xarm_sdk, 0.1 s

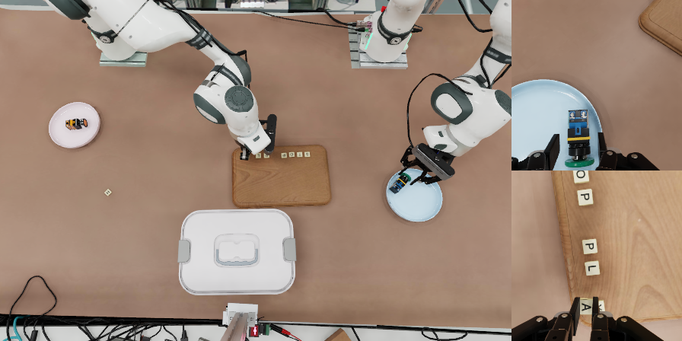R 450 3 64, -1 2 -100, 100 -8 -2, 17. L 546 536 76, 29 -30 -91, -72 -69 0, 45. Camera 845 54 1082, -30 -2 -95, -2 100 -1
right.set_servo_cartesian([449.8, 3.2, 64.0, -179.1, -1.2, 85.2])
right.set_gripper_position(165)
left.set_servo_cartesian([545.6, 535.6, 76.1, -179.9, -24.8, -46.3])
left.set_gripper_position(433)

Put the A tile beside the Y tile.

right.set_servo_cartesian([458.7, 11.0, 49.2, -180.1, 0.1, 89.7])
right.set_gripper_position(0)
left.set_servo_cartesian([544.2, 535.0, 76.6, -179.9, -24.7, -46.3])
left.set_gripper_position(436)
